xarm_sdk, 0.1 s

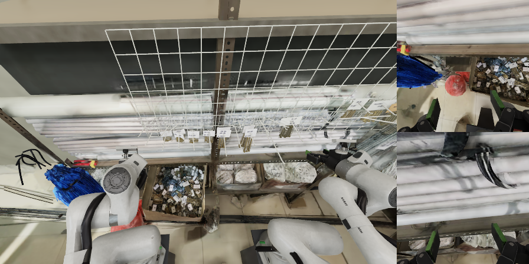R 348 -548 696, 84 -1 -54, 0 -100 3, 88. L 280 378 687, 49 30 -82, 23 -95 -21, 87. Camera -75 59 1370, 66 -2 -75, -4 -100 -1
right.set_servo_cartesian([347.9, -547.7, 695.6, 177.1, -57.3, 2.7])
right.set_gripper_position(850)
left.set_servo_cartesian([279.6, 378.0, 686.7, -165.8, -32.0, 5.8])
left.set_gripper_position(845)

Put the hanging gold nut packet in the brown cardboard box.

left.set_servo_cartesian([267.2, 357.3, 685.7, -161.4, -35.0, 6.2])
